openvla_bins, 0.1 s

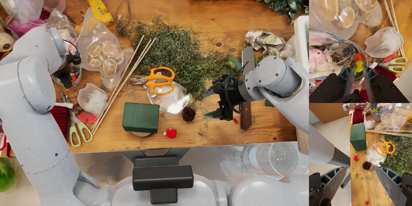R 163 7 879, -59 28 76, 8 -91 40, 63. L -324 -87 1017, -7 27 96, 45 87 -21, 18. Camera 1074, 0 -20 -98

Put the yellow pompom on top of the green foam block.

128 128 128 128 128 128 191 136 127 119 128 128 128 49
